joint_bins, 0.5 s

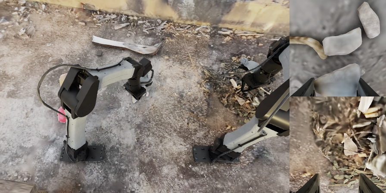R joints -29 99 87 -79 1 -47, 273 -462 144, -2 -1 -100, 31 -95 0, 44. L joints -39 120 88 -60 0 7, 298 68 26, -2 3 -100, -72 -69 0, 46. Camera -70 0 733, 46 2 -89, 1 -100 -2

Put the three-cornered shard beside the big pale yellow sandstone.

174 115 109 137 124 164 114 149 103 112 120 128 130 102
